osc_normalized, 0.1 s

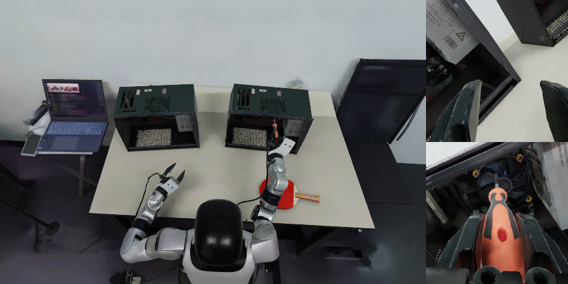R 454 -218 227, 100 -7 -6, -9 -91 -40, 22. L 327 176 124, 88 -47 0, -39 -73 -57, 44. Camera -165 13 1047, 57 2 -82, 6 -100 1

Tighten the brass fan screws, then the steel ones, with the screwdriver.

[-0.008, -0.045, 0.001, -0.297, 0.014, -0.001, 1.00, 0.000, 0.000, 0.000, 0.000, 0.000, 0.000, -0.13]
